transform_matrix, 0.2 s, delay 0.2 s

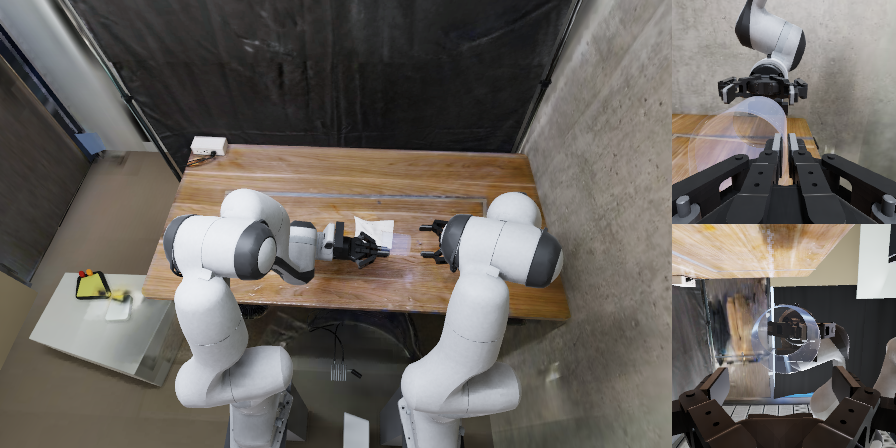R 443 -224 213, 3 100 -4, -100 3 1, 85. L 409 -103 195, -3 -100 -7, -100 3 5, 5. Camera -157 7 1246, 53 3 -85, 5 -100 -1
right matrix: -0.014 -0.999 0.029 0.443 -0.041 0.029 0.999 -0.224 -0.999 0.013 -0.041 0.213; gripper: 0.085
left matrix: 0.043 -0.999 -0.030 0.409 -0.073 0.027 -0.997 -0.103 0.996 0.045 -0.072 0.195; gripper: 0.005

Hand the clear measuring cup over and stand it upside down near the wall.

right matrix: 0.001 -1.000 0.027 0.448 0.001 0.027 1.000 -0.225 -1.000 -0.001 0.001 0.211
left matrix: 0.001 -1.000 0.005 0.418 0.003 -0.005 -1.000 -0.107 1.000 0.001 0.003 0.209; gripper: 0.000
